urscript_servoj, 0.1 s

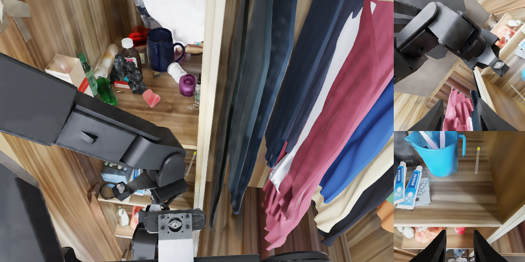R joints -5 -11 60 -94 44 -64 77, 332 54 138, 83 -17 -53, -19 -98 3, 25. L joints -35 -170 61 127 -30 -19 56, 227 35 397, -6 9 -99, 88 47 -1, 33. Camera -85 -9 977, 66 -6 -75, -5 -100 3
servoj([-0.0786, -0.1986, 1.0511, -1.6431, 0.7709, -1.1225, 1.3491]) # right
rq_move(191) # right
servoj([-0.6193, -2.9651, 1.0714, 2.2230, -0.5315, -0.3364, 0.9712]) # left
rq_move(171) # left

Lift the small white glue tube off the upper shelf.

servoj([-0.0618, -0.2050, 1.0343, -1.6759, 0.7832, -1.1170, 1.3548]) # right
rq_move(189) # right
rq_move(167) # left
